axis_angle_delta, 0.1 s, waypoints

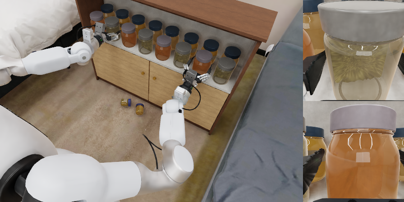R 806 -260 502, 94 -5 34, -6 -100 0, 96. L 802 285 485, 99 7 -14, 7 -100 0, 88. Camera 6 -415 1171, 53 29 -80, 51 -86 3

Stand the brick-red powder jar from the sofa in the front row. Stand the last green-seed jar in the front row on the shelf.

right position: -3.0 0.1 0.2; rotation: 0.68 -0.65 -0.35 0.3
left position: -3.2 -0.3 0.4; rotation: -0.47 0.88 -0.01 1.3; gripper: 8.9
